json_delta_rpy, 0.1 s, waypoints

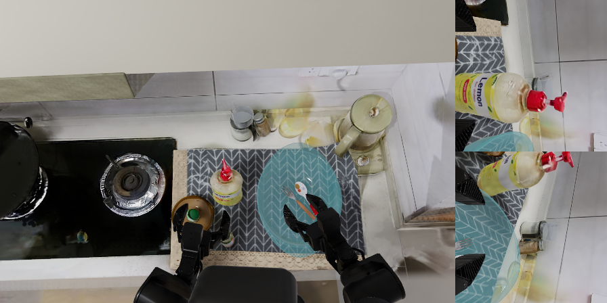R 367 -177 202, 78 36 -51, 42 -91 0, 65. L 373 88 176, 88 -20 -44, -21 -98 1, 105. Camera 52 13 1381, 38 1 -92, -3 -100 -2

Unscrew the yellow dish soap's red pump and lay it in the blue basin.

{"right": {"position": {"x": 2.4, "y": 7.6, "z": 10.0}, "rotation": {"roll": -0.9, "pitch": 1.7, "yaw": 2.8}, "grip": 0.60}, "left": {"position": {"x": 0.5, "y": -29.5, "z": -2.2}, "rotation": {"roll": 0.0, "pitch": -0.2, "yaw": -0.4}}}
